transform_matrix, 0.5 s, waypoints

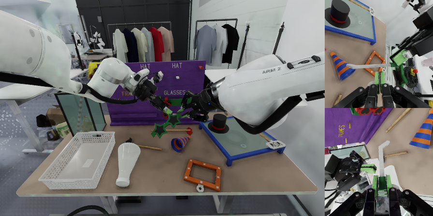R 428 -83 255, 45 63 -64, -33 -54 -77, 15. L 466 -28 238, -34 -76 -55, -79 -9 61, 0. Camera -74 -17 558, 88 2 -48, 1 -100 -4
right matrix: 0.830 -0.329 0.450 0.428 -0.556 -0.545 0.627 -0.083 0.039 -0.771 -0.635 0.255; gripper: 0.015
left matrix: 0.519 -0.786 -0.337 0.466 -0.638 -0.094 -0.764 -0.028 0.569 0.612 -0.550 0.238; gripper: 0.000

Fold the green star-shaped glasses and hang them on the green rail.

right matrix: 0.830 -0.329 0.451 0.428 -0.557 -0.543 0.629 -0.083 0.038 -0.773 -0.634 0.255; gripper: 0.000
left matrix: 0.520 -0.783 -0.340 0.495 -0.637 -0.091 -0.766 -0.075 0.569 0.615 -0.546 0.234
